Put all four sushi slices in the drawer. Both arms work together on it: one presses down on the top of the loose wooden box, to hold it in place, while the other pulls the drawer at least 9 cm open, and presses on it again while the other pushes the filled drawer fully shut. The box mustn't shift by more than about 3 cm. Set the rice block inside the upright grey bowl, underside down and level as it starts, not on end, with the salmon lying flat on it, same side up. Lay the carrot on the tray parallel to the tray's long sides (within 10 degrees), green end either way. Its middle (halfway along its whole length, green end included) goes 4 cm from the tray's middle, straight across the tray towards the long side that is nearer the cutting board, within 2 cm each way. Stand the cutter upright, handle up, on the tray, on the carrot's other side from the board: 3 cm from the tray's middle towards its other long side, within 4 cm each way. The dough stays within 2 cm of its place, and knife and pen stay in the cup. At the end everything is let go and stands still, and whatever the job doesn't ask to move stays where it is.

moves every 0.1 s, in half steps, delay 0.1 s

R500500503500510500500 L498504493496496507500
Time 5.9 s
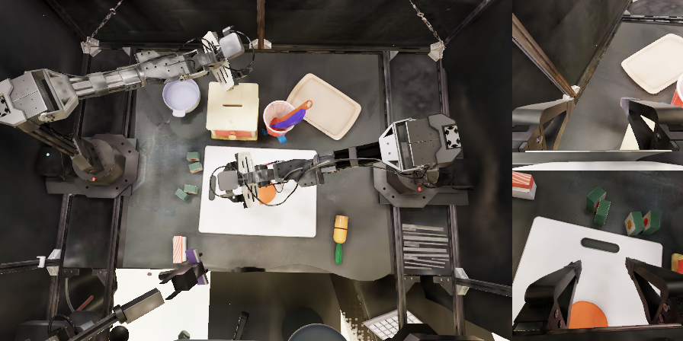C578 R477734285430572496481487597057 L492710374569557545459480589058

R502500507499520499500 L498508487494490513500
R499500516501528499500 L496508480490486520500
R497496524503534500500 L497504476488484525500
R496492531504536501500 L495504476486482525500
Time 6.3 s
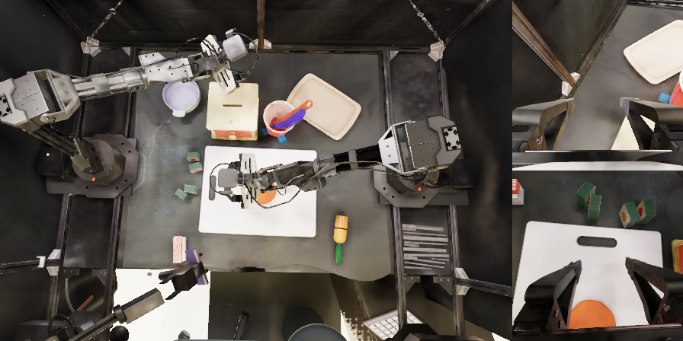C578 R478736287432573505497491600057 L490713372559567546455480587058

R493488531503536503500 L493504478483480525500
R493490534503538503500 L493504478481480524500
R493488531503540503500 L492504476480478522500
R493488531501540501487 L492506476478478521500
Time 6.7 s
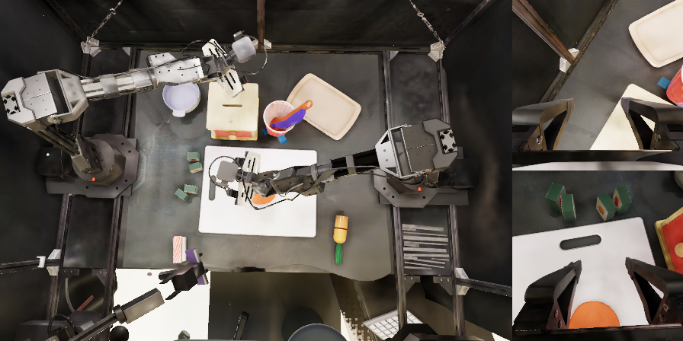C578 R479736292436574521522491597057 L487716368540580544448481583058

R493486531500540503487 L490506475477476519500
R493488531500542503493 L490506475475476518500
R494486533500544503500 L492504473474476517500
R494486530500542503500 L490504478472474515500
